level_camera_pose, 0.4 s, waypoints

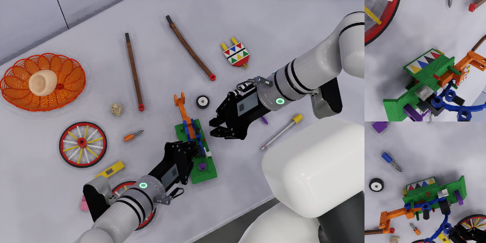R 62 1010 340, -60 79 -14, 5 -14 -99, 15. L 19 1083 322, 52 51 69, -21 -70 68, 10. Camera 1205, 0 94 33, 100 0 0
R516753335440579486505486401015 L505771331552551569479430568010

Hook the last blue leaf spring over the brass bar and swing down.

L505771331551551569479429567000
